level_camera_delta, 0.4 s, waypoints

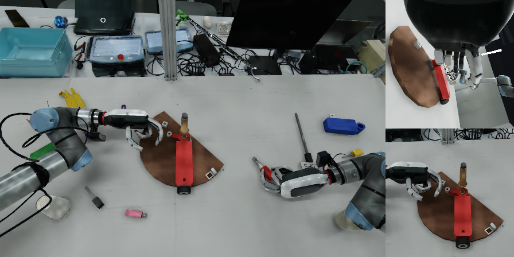R 353 816 278, -35 78 52, -83 0 -56, 40, tips -29 109 192, -30 163 193, -52 159 185, -19 106 114, -62 116 85. L -120 687 341, 51 -37 -78, -85 -7 -52, 61, tips -66 -93 182, -64 -171 185, -84 -159 173, -37 -102 119, -79 -117 77. Camera 844, 4 86 50, 100 -5 0

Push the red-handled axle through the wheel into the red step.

R498503502500500500493t500501499i500498499m500500500r500500500 L500500500500500500499t500501500i500500500r500500500
